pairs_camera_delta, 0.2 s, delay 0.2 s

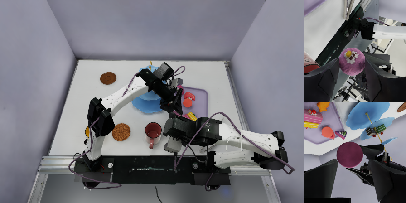R 115 75 763, -23 -8 97, -89 -38 -24, 67. L 118 51 794, 71 59 39, 57 -15 -81, 51. Camera 933, 2 -52 -86

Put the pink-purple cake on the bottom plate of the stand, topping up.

R: position x=+15 y=-10 z=+8 rotation rx=+1.1 ry=-5.1 rz=+18.3 grip=+17 | L: position x=-81 y=-8 z=-2 rotation rx=+15.9 ry=+10.0 rz=-0.4 grip=-41
